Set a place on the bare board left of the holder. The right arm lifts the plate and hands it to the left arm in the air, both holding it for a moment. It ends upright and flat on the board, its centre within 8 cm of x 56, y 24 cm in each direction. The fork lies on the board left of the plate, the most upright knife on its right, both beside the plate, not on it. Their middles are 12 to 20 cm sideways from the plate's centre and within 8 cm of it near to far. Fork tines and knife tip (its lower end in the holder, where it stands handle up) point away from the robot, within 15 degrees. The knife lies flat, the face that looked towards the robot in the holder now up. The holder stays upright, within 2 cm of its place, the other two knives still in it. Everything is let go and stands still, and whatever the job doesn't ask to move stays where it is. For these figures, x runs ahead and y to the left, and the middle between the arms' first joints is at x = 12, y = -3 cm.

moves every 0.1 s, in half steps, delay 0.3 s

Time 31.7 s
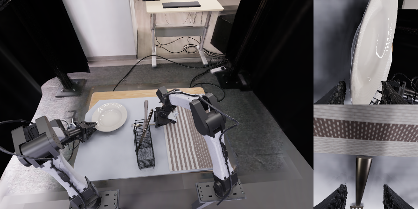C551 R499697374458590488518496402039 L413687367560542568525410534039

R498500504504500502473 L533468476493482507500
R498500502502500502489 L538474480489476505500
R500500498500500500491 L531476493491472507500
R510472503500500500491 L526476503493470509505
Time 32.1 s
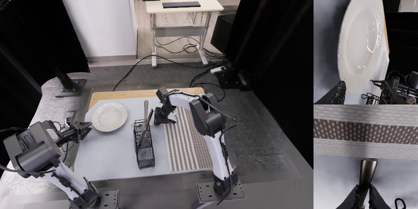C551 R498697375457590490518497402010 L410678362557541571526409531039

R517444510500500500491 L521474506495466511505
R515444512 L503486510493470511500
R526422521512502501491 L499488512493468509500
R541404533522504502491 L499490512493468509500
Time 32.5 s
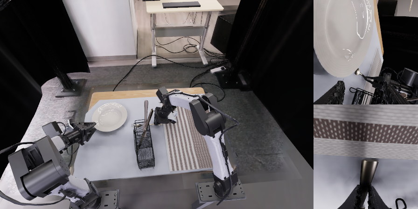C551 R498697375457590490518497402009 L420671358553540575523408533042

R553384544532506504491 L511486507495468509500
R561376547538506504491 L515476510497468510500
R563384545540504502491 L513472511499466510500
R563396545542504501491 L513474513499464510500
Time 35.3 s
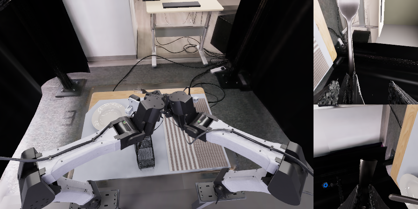C551 R510627370469532589501594466009 L500616360519527594508404526053

R506460501511500507491 L471486505508478503500
R502478502506500503491 L471490507506480503500
R500490502 L477494506506484503500
R500496502 L481494504504488502500
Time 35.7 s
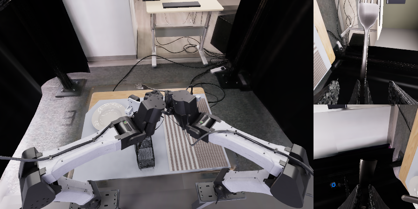C551 R512621370470525592497596473009 L500615360516526595506404526053

L488496501502492502500
L494498501
hold
hold
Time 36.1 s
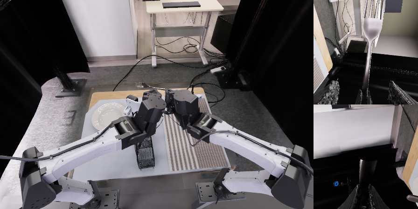C551 R512620370469523592497597475009 L497614361509524597506403524053

hold
hold
hold
hold
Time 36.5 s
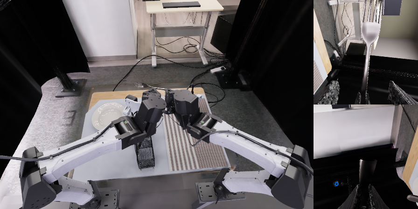C551 R512619370469523592497597475009 L496614361507524597506403524053

R498506500
R498506500
R498506500
R500506500
R500506500
R500504500
R498504500 L500502514502504502500
R498504500 L497502528502504504500
L497502542503506506500
L494498550505508507500
L497492546508508505500
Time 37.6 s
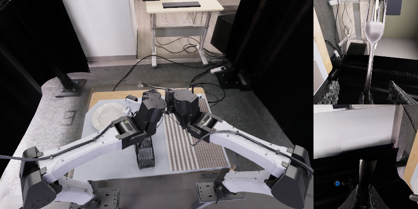C551 R512619370469523592496597475009 L496614361507524597506403524053

L502486538508510503500
L505486531508510503500
L503486528508508503500
L503484527508506501500
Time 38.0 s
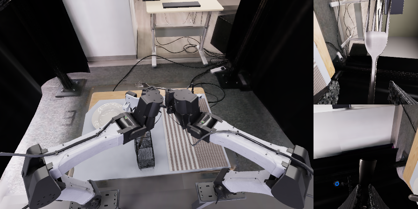C551 R512619370469523592497597475009 L495616367508525596510404525053

L503484527508506499500
L503484527508504499500
L501482524508504499500
L502482518506504499500
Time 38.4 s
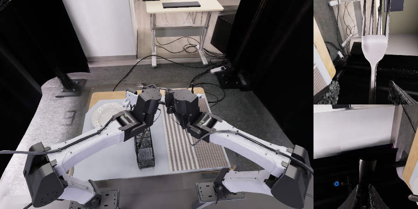C551 R512619370469523592497597475009 L495617370509525596513404524053

L500480514506504497500
L501480510506502497475
L499484510506502499475
L499484510506502499486
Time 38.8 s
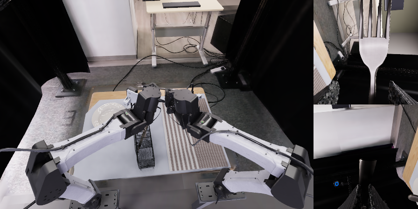C551 R512619370469523592497597475009 L495617372510525596514404524053

L499486510506502499500
L499486508506500499500
L500490504
L502494502502500498472
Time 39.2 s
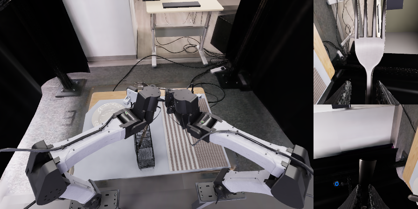C551 R512619370469523592497597475009 L495617373511525596514404523028

L500498502502500500472
L500498500500500500488
L500500500500500500487
L500500500500500500487
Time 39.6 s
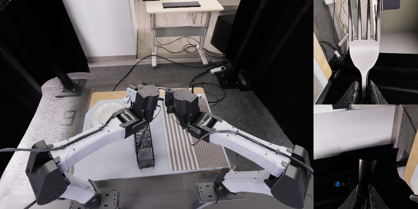C551 R512619370470523593496597475009 L495615374511523597513403521013

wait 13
R500502500500500500532
R500504500500500500532
R500504500500500498525
hold
hold
hold
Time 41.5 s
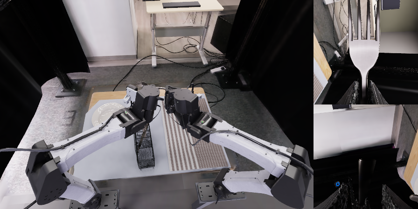C551 R512618370470523593496597475037 L495615374511522597513403521013

R509498477
R515492453
R541490440 L492504499498502502490
R569484437 L484506500496506504490
R584488451500508502500 L480508500493506505490
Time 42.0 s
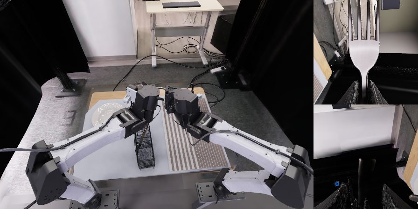C551 R512619369469523592497597475038 L495615374511522597513403521013

R584502469502506498500 L456522493486514515490
R582516485503500494500 L435532487479522522490
R561522495501500492500 L442530481482520520490
R528518497507488491500 L439538473477524524490
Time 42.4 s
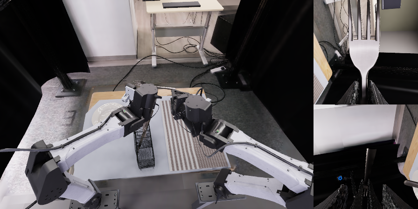C551 R519615360466520592495597477038 L494616376512524596514403522013

R500516498513478489500 L443552469471532529490
R494516499513478491500 L449558470471530527490
R488498501521474492500 L437560471471530529490
R480484500529470495500 L440562465468534531490
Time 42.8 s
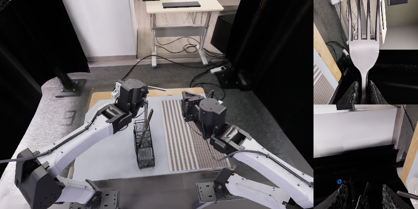C551 R528618359467521592499597478038 L484617377517531594523406527013

R482480500528474499500 L449558466471530527490
R480480500530472497505 L446558464471532527490
R476476501532470498505 L446552462469536527490
R480476502530474497500 L452538464473532521490
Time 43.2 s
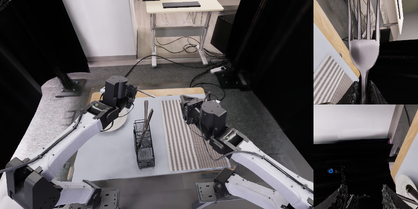C551 R527624361459521589509598481038 L472622378522544587537414534013

R476480501530472497500 L449534468475532521490
R473484503533470496500 L453538471475536521490
R477486504531472495500 L455542475475532521490
R478486502531472495500 L450554478473532523490
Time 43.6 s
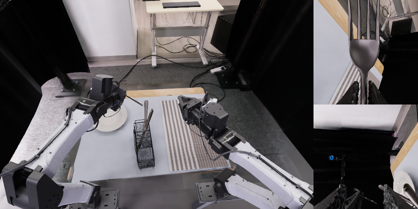C551 R525625362449515585515599492040 L461630376524558578550424541013

R476480499533470496500 L452562479469534523490
R478482498530472497500 L452558479471532521490
R478486498531470495505 L450560480471532521490
R476484495533470496505 L450562476471534521490
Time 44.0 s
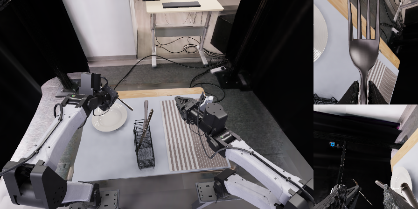C551 R522628364439511579520598502040 L451634376526567569563434541013

R478484498533472496500 L450562478472532519490
R478486496533472496500 L448566480472532519490
R480484496533472494500 L448566480472532519490
R483486494533472494500 L446568480470530519490
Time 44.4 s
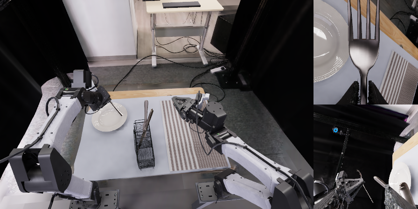C551 R519630365430507571523596513042 L440642377525577558574446540013

R487482492528478497500 L468550476476524513490
R487482492528478497505 L468550476477524511490
R487484494528478497505 L462552478474524513490
R486490496529476495500 L445562484472524517490
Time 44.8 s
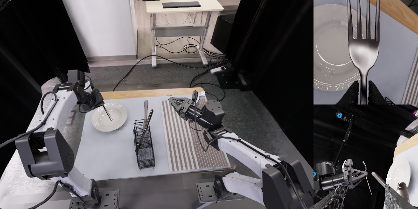C551 R516632367422505562525594524042 L429651379522585547584458536013

R488486497525482497500 L456558479474518513490
R489480495527480497500 L457560475472518515490
R488474497530478497500 L452558477472520517490
R488478503533476496500 L440564481470522521490
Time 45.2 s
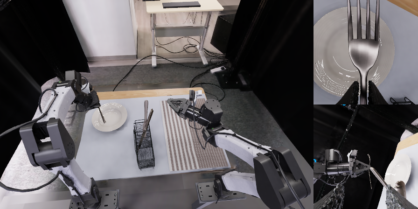C551 R514634367416504554525591533045 L422658381521590539589466530013

R490472503528482497500 L451558474472516517490
R488468501530480497500 L451560470470518517490
R486468500532480498500 L449558472470518519490
R485476506533478496500 L440564477468520521490
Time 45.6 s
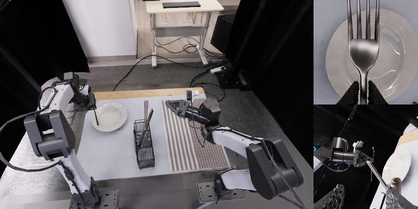C551 R512637367411504546525588540045 L413666383516594531594476524013

R489478505528482497500 L451556472470516517490
R489478505531480495505 L455562467468516515490
R487480505533476496505 L455564467468516515490
R487484507531476493500 L453568471468516515490
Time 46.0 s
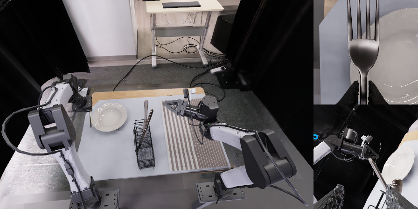C551 R510637368408503538523584549045 L406673385510596525597485518013

R485490506533472492500 L464582466471512511490
R485494504533472492500 L478582463475510509490
R487496505527476493500 L490568465479506506490
R485508504525472489500 L498564466482504502490
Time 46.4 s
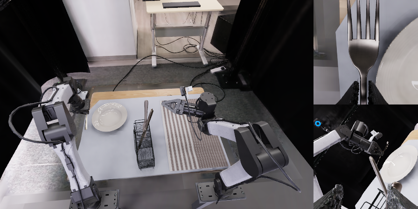C551 R507638369404503527520577560047 L397683386503599516599495510013

R485512504526470487500 L502566466484502500490
R489510505519476490500 L504558464484500500490
R490518503517474488505 L506546462484498500490
R490524503517474488505 L506534464484498500490
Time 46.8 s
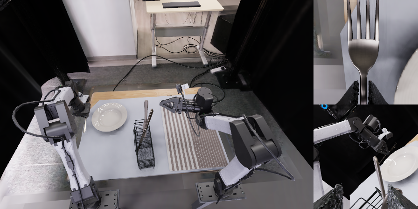C551 R504638370401504515514567573047 L394690386501599513600499507013

R489520505515476490500 L506528464484498498490
R492522501511478489500 L508528461482498498490
R492524495509478491500 L508528461482498498490
R490522497509478491500 L508526463482498498490
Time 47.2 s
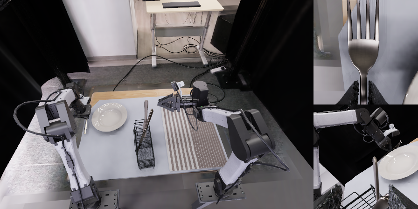C551 R501639372400509504508557582049 L394693386500599513600499506013

R493520493507480493500 L507518473486498498490
R493520493505480492500 L506510481490498497490
R493520491505480492500 L506502485494498497490
R495516489501484494500 L505500489
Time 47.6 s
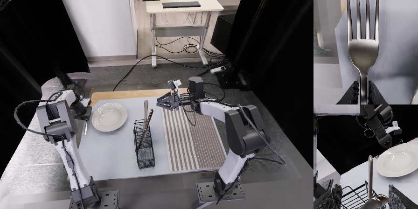C551 R500641374401514496504549587049 L394696384500600509600500507013

R498514484496488496500 L503500492
R498510480492490499500 L502496498
R498504486492492501500 L500494502
R495498489492494501500 L500494502
